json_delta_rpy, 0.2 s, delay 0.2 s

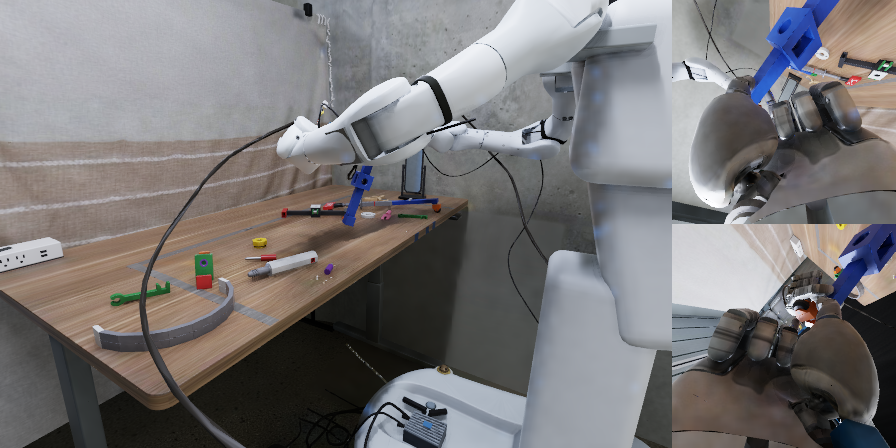R 450 -50 287, 59 64 -49, -25 -44 -86, 42, tips -52 -137 235, -49 -187 235, -20 -142 134, 1 -143 131, 21 -149 123. L 442 -23 242, -54 -59 -60, 73 -68 1, 17, tips -62 152 217, -63 179 218, -32 149 122, -11 151 120, 9 157 112. Camera -16 916 329, 50 -82 -27, -85 -52 0

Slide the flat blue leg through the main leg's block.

{"right": {"position": {"x": -13.3, "y": -25.8, "z": 15.4}, "rotation": {"roll": 0.5, "pitch": 0.8, "yaw": -0.9}, "grip": 0.47}, "left": {"position": {"x": 2.3, "y": 1.3, "z": -0.4}, "rotation": {"roll": 0.1, "pitch": 0.6, "yaw": 0.8}, "grip": 0.00}}
